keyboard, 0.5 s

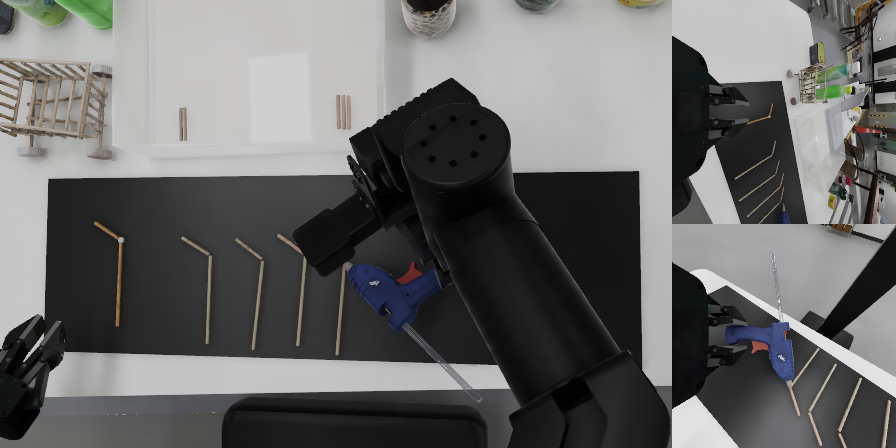R -6 780 -6, 14 85 -51, -54 50 68, 32. L -474 759 -89, 20 67 71, 96 0 -27, 21. Camera 862, -16 99 5, 99 16 0

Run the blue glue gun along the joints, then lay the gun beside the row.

R> f3 s1 x32
